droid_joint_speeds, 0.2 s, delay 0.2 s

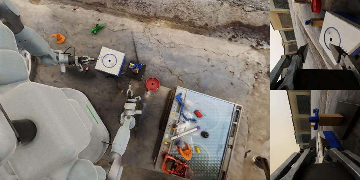R joints -64 66 -14 66 93 -13 -38, 385 41 146, 58 81 -9, 0 -11 -99, 11. L joints 17 -12 106 -101 21 21 -58, 270 302 208, 80 -43 -42, -36 22 -91, 56. Camera 319 -126 1253, 6 9 -99, 83 -56 0

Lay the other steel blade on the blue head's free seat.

[0.00, 0.00, 0.00, 0.00, 0.00, 0.00, 0.00, 0.89, 0.43, -0.15, -0.04, 0.11, -0.75, -0.85, -0.53, 0.44]
